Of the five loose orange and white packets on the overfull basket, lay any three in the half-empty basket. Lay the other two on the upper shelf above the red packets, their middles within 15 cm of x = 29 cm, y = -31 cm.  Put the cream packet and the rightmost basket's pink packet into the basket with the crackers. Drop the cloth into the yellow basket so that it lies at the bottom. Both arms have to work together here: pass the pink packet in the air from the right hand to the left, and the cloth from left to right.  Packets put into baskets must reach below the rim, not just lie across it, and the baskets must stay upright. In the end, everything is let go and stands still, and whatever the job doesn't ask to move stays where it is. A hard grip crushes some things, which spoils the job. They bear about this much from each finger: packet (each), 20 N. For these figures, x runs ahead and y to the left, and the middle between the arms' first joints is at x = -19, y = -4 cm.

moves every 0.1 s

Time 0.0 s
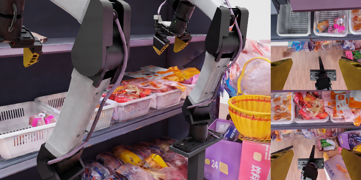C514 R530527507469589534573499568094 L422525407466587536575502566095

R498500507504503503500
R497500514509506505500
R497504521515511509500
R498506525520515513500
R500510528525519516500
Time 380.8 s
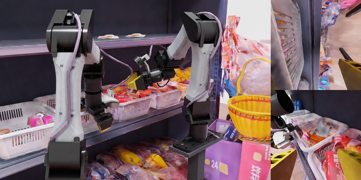C514 R490560517404523483482501598080 L463590476496598521568518429094

L496499493
L496499494
L494499496
L493499496502501500500
L493500496
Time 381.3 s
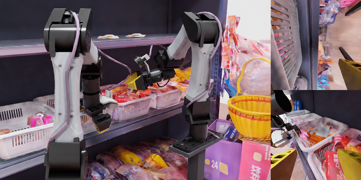C514 R490560517404523483482501598080 L461590473496598521568518429094

L493500497
L494500497
L494500498
L494499498502502500500
L493499499502502501500
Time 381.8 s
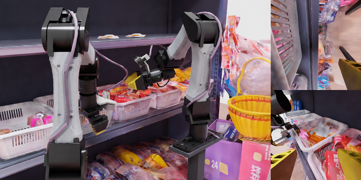C514 R490560517404523483482501598080 L459590471497598521567518428094

L493499500503503501500
L492499503503503501500
L492499506504504501500
L492498508504504502500
L492498509505504502500
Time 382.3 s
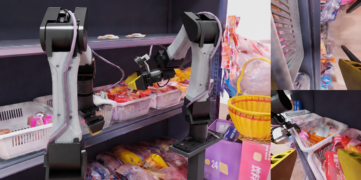C514 R490560517404523483482501598080 L456590471496597523564520426094

L493498509505505502500
L492499509505505502500
L492499508504504502500
L493499507504503501500
L494498507504502501500
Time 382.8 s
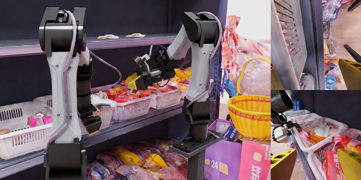C514 R490560517404523483482501598080 L454590472496597525560522423094

L495498507504501501500
L497498507503501501500
L497498506503500501500
L497498506503500501500
L497498506503500501500
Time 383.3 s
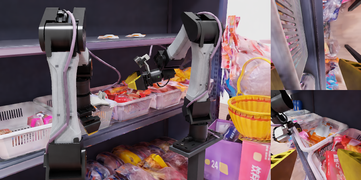C514 R490560517404523483482501598080 L453590472496597525559522423094

L498498506503500501500
L498499505
L499499504
L499500502
hold
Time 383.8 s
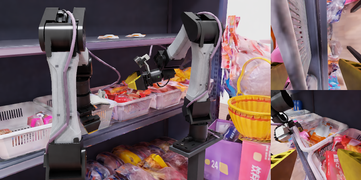C514 R490560517404523483482501598080 L453590474496596529559526424094

L499501497
L499501496
L500501496
L500501497
L500501497
L500501497
L501501497
L501501498
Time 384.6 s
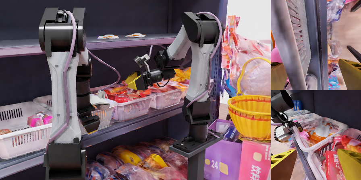C514 R490560517404523483482501598080 L453590474495596528559525423094

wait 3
L502500498499499499500
L504500497499497499500
L506500496498496498500
L506499496498496498500
L508498497498496498500
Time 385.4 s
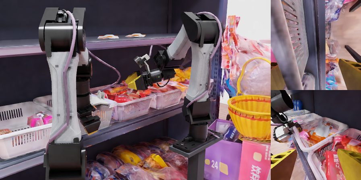C514 R490560517404523483482501598080 L453590472496597525562523425094

L510498498499496498500
L511497500499496498500
L510496501500495498500
L509497503500495499500
L508498505501495499500
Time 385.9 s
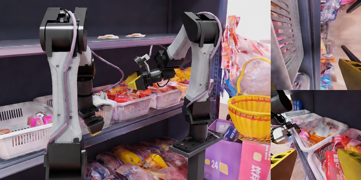C514 R490560517404523483482501598080 L456591470496597522565519426094

L506500506502497499500
L504502507
L501502508502500500500
L499502510502502501500
L498502510502504502500
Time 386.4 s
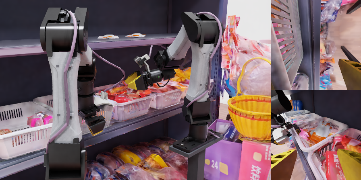C514 R490560517404523483482501598080 L457591471496597523566520427094

L496502511503506503500
L494502512503507503500
L494502512503507503500
L494502511502507503500
L493502511502507503500
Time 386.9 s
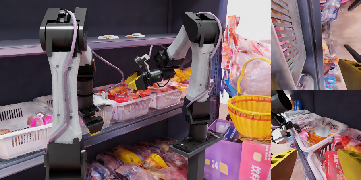C514 R490560517404523483482501598080 L456590472495597525559523422094

L492502511502506503500
L493502512502505503500
L495502512502503502500
L497502511502502501500
L497502511
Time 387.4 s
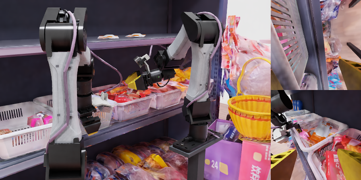C514 R490560517404523483482501598080 L454590472494597525554524419094

L497502511
L498502511
L499502509
L500500507
L500500506
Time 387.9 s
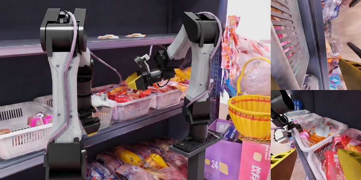C514 R490560517404523483482501598080 L454591473494597525554524419094

L500499506
L500499505
L500499504
L500499502
hold
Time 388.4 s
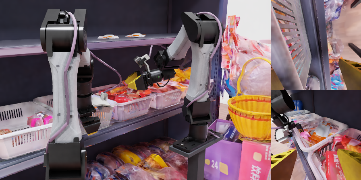C514 R490560517404523483482501598080 L453591475494596527554526420094

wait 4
L500500496
L501500494499499501500
L501500492
L502500490
L501500488498498502500
L501500486498498503500
L500501484498497504500
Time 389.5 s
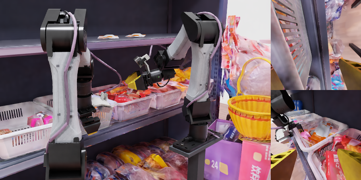C514 R490560517404523483482501598080 L453591475493596527554527420094

L501502483497496504500
L501503484497496504500
L502503486498497503500
L502504487498498502500
L501504488
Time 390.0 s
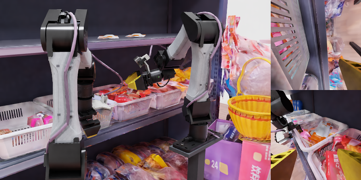C514 R490560517404523483482501598080 L453593473489596526555528421094

L500502491498500501500
L499501492
L497501493498502501500
L496500495498504501500
L496500496498505500500
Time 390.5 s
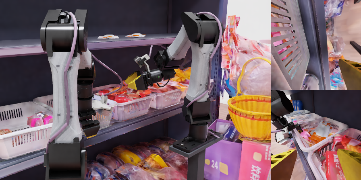C514 R490560517404523483482501598080 L452593473489596526553528420094

L496499497498506500500
L495499499499506500500
L496498500499506500500
L496498500499505500500
L496498500499504500500
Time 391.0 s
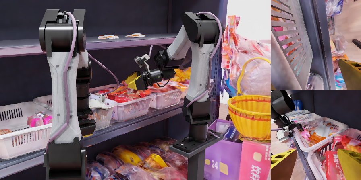C514 R490560517404523483482501598080 L450592474490596527548529417094

L498500499
L499502497
L501503496
L502503495
L502503495
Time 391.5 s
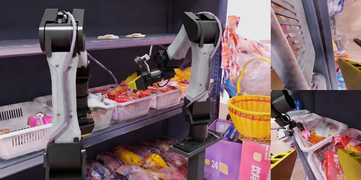C514 R490560517404523483482501598080 L449591475490595528546529416094

L502503495
L502503495
L502503495
L502503495
L501502495
L501502496
L500502497
L500501498
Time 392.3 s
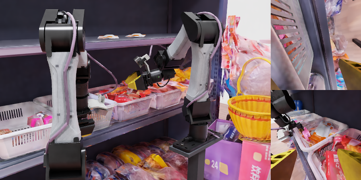C514 R490560517404523483482501598080 L450592474491596527546528416094

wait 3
L500499501501498499500
L501498502502496497500
L501497504503495496500
L500496505504494496500
L500496507505494496500
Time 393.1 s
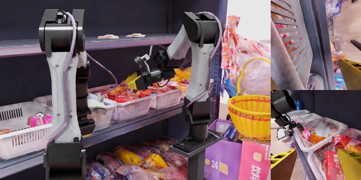C514 R490560517404523483482501598080 L450592474493596527550527417094

L499496509505494497500
L499496511506494497500
L499496512506494498500
L499496512505494498500
L499496513505495499500
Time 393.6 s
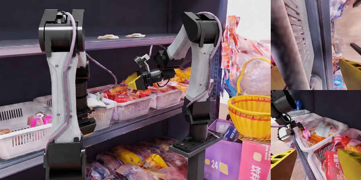C514 R490560517404523483482501598080 L450592475494596528554527421094

L499496512505496499500
L498496511505497500500
L498495511504498500500
L498496510504498500500
L499496510504498500500
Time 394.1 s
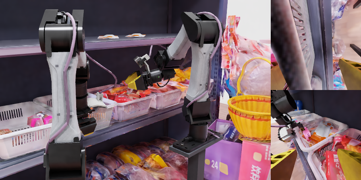C514 R490560517404523483482501598080 L450592476494596529556527422094

L499496509504498500500
L499496508504498500500
L499496507503499500500
L499497505
L499498503
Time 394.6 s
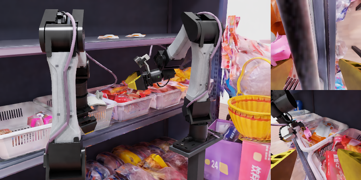C514 R490560517404523483482501598080 L449591478494595532557530423094

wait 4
L501499496
L502498493500500502500
L503494493503497502500
L504491492505494502500
L504484492511492502500
L508479495516493501500
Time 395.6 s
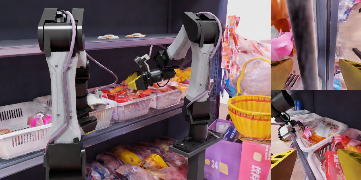C514 R490560517404523483482501598080 L449589477491593537561534429094

L510476493521500501500
L510475492524506501500
L511475489525513495500
L513474489525518490500
L510472489525518484495
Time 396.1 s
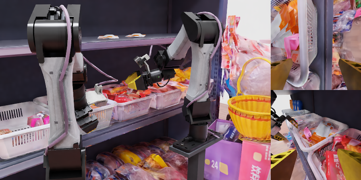C514 R490560517404523483482501598080 L452582471499580560559549436093

L508472488525518480495
L501473490522510472492
L495474492519503465492
L489473494517497460493
L487471493516495457500
